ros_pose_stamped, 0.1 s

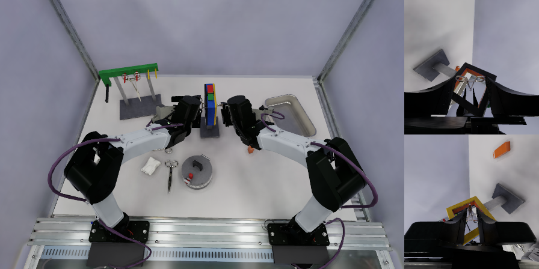R 437 -61 163, 87 7 -49, -49 -3 -87, 24. L 438 47 165, 88 -3 -48, 48 1 88, 73. Camera -110 12 854, 52 2 -85, 2 -100 -1
right_pose: {position: {x: 0.4366, y: -0.0607, z: 0.1630}, orientation: {x: -0.632, y: 0.586, z: -0.341, w: 0.375}}
right_gripper: {position: 0.0242}
left_pose: {position: {x: 0.4380, y: 0.0467, z: 0.1648}, orientation: {x: 0.609, y: 0.606, z: 0.351, w: 0.370}}
left_gripper: {position: 0.0734}

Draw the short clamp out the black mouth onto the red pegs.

right_pose: {position: {x: 0.4100, y: -0.0835, z: 0.1829}, orientation: {x: -0.714, y: 0.493, z: -0.388, w: 0.310}}
right_gripper: {position: 0.0226}
left_pose: {position: {x: 0.4279, y: 0.0997, z: 0.1655}, orientation: {x: 0.629, y: 0.583, z: 0.346, w: 0.381}}
left_gripper: {position: 0.0320}
